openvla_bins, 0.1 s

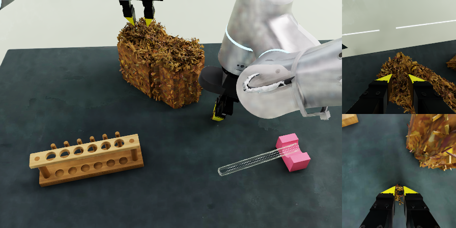R 125 0 891, -22 61 76, 16 -75 64, 13. L -80 -246 885, 6 46 89, 99 10 -12, 30. Camera 692, -3 -66 -75

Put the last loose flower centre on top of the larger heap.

128 127 127 129 128 128 0 111 125 119 127 126 127 180
